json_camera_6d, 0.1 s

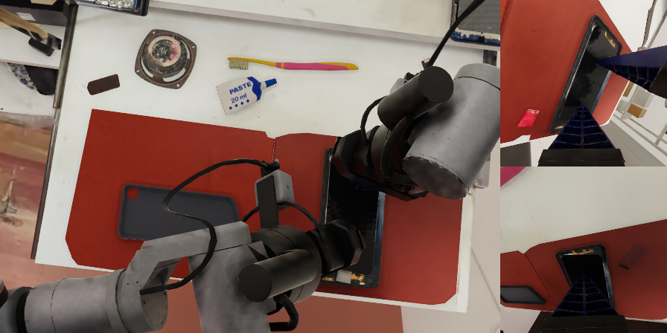R 140 21 951, -21 14 97, 92 36 15, 0. L 126 103 938, 52 -9 85, 76 -41 -50, 0. Camera 962, 0 -16 -99
{"right": {"position": [0.140, 0.021, 0.951], "rotation": [0.326, -0.924, 0.201, 0.922, 0.358, 0.149], "gripper": 0.000}, "left": {"position": [0.126, 0.103, 0.938], "rotation": [-0.389, -0.910, 0.143, 0.762, -0.405, -0.505], "gripper": 0.000}}

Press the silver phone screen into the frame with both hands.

{"right": {"position": [0.142, 0.021, 0.945], "rotation": [0.327, -0.924, 0.199, 0.923, 0.357, 0.141], "gripper": 0.013}, "left": {"position": [0.124, 0.102, 0.933], "rotation": [-0.382, -0.913, 0.145, 0.765, -0.401, -0.504], "gripper": 0.013}}
